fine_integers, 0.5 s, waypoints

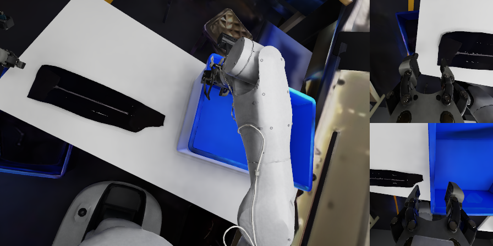R 593 -79 293, 21 0 -98, 4 -100 1, 65. L 480 550 106, 21 2 -98, 8 -100 0, 50. Camera 288 102 857, 25 -22 -94, 28 -92 29
59318,-7944,29261,31178,684,3380,6495,48025,55047,10635,-31118,-1229,-3342,4989

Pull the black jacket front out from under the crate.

59282,-7895,29440,31196,688,3379,6495,48080,55024,10711,-31121,-1256,-3391,5042
